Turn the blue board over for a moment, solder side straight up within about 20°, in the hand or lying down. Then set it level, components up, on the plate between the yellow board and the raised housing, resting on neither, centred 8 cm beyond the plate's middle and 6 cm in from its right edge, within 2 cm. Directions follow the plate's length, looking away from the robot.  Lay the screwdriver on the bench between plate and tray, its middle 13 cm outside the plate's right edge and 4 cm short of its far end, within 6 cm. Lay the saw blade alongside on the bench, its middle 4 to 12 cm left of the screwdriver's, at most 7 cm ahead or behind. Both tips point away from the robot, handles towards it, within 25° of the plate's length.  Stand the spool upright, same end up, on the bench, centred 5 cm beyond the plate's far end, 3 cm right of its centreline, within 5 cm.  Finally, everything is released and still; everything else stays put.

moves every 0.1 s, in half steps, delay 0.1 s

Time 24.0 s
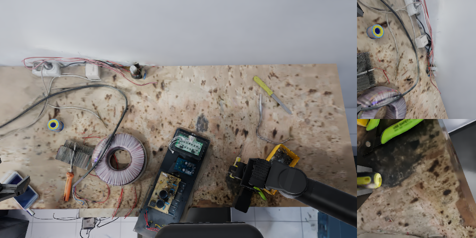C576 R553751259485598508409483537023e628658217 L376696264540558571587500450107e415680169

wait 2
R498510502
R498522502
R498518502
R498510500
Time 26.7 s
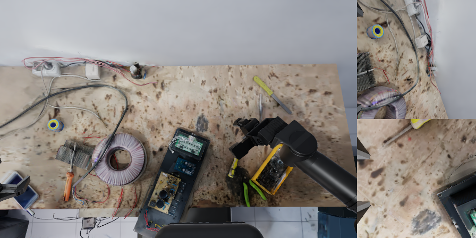C576 R563743310479594526453466582059e620663227 L376696264540558571587500450107e415680169

R581470673507582533500e452522544
R589478649503582534500e450520546
R587488623499580538500e448516544
R581500593495576538500e451512542
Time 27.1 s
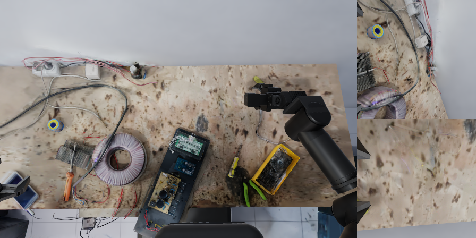C576 R580739340476588542516461591059e611667236 L376696264540558571587500450107e415680169

R571512566491572537500e453508538
R555522542489564537500e455506535
R538528523489554533500e462504529
R523530510490542527500e468502524
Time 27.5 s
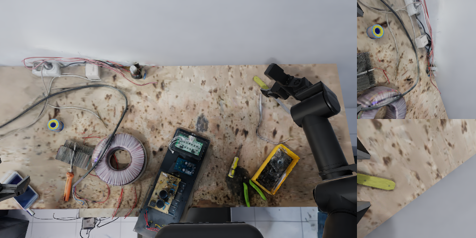C576 R592743350474585547564479574059e602669243 L376696264540558571587500450107e415680169

R512526503490530519500e475500518
R506516502493518511500e485500513
R502504502498508504500e494498506
hold
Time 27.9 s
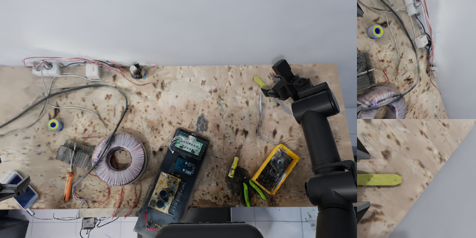C576 R594747350473585546576489565059e598669245 L376696264540558571587500450107e415680169

hold
hold
hold
R500510500500500500476
